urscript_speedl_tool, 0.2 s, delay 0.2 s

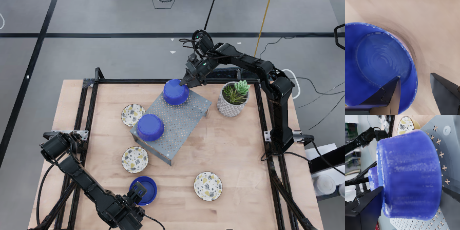R 40 847 534, -77 46 -44, 40 89 22, 55. L -176 982 65, 16 97 18, -64 24 -72, 31. Camera 1033, -1 91 42, 100 1 0

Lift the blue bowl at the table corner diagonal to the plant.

speedl(in_tool([-0.001, 0.000, -0.003, -0.01, 0.00, 0.02]), a=5) # right
rq_move(211) # right
speedl(in_tool([-0.004, -0.004, -0.003, -0.01, -0.02, 0.00]), a=5) # left
rq_move(157) # left
